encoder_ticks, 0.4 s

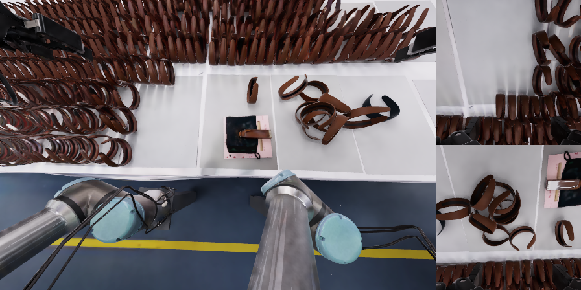R joints 45 -126 110 -95 -71 -41, 374 -368 431, 48 -1 -88, 1 100 0, 87. L joints 73 -125 112 -102 -81 -17, 374 369 420, 45 3 -89, -4 100 1, 88. Camera 107 6 644, 29 5 -95, 7 -100 -3
2555,609,3305,964,1243,1579,87,2880,623,3326,884,1127,1858,88

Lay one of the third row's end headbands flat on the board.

2555,609,3305,964,1243,1579,87,2884,663,3344,829,1155,1776,88
